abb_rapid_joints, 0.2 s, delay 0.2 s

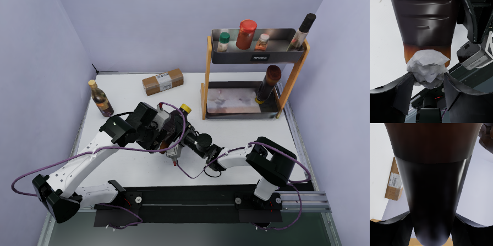R joints 56 97 36 60 9 -108, 303 49 192, 65 76 -4, -21 23 95, 55. L joints -41 67 69 -63 1 1, 190 144 199, 38 -33 -86, -65 -76 1, 49. Camera -161 19 949, 51 0 -86, 0 -100 0
T_ROB_R: MoveAbsJ [56.0,97.2,35.7,59.6,8.6,-107.6], vmax, fine, tool0;
T_ROB_R: g_MoveTo 54.5;
T_ROB_L: MoveAbsJ [-41.2,67.1,69.2,-63.0,1.5,0.7], vmax, fine, tool0;
T_ROB_L: g_MoveTo 48.9;

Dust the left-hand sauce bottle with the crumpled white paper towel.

T_ROB_R: MoveAbsJ [56.0,96.9,35.5,60.1,8.9,-107.8], vmax, fine, tool0;
T_ROB_R: g_MoveTo 14.8;
T_ROB_L: MoveAbsJ [-41.0,79.9,81.6,-65.9,1.5,1.4], vmax, fine, tool0;
T_ROB_L: g_MoveTo 6.0;
